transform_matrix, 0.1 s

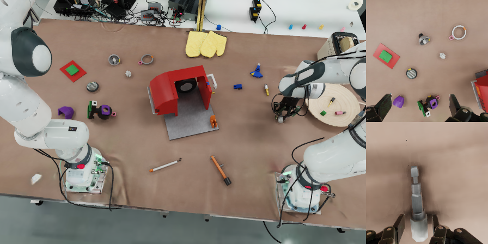R 332 -480 18, -30 4 -95, -11 -99 0, 42. L 549 497 478, -6 4 -100, -2 -100 -4, 85. Camera -283 28 1110, 44 3 -90, 9 -100 1
right matrix: 0.946 -0.113 -0.304 0.332 -0.106 -0.994 0.038 -0.480 -0.307 -0.004 -0.952 0.018; gripper: 0.042
left matrix: 0.998 -0.020 -0.063 0.549 -0.018 -0.999 0.042 0.497 -0.063 -0.041 -0.997 0.478; gripper: 0.085

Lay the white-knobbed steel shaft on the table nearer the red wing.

right matrix: 0.945 -0.113 -0.305 0.332 -0.106 -0.994 0.039 -0.480 -0.308 -0.004 -0.951 0.018; gripper: 0.038
